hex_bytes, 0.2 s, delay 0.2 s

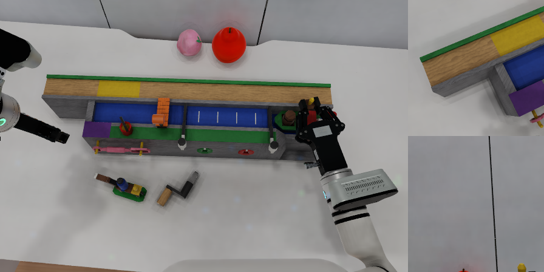R 203 603 309, -22 0 98, 98 1 22, 20. L -281 600 252, 9 98 20, 91 0 -41, 40. Camera 771, 0 93 38, 100 0 0

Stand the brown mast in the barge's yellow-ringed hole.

7F7807807800800800DCA8008008008008008005C0
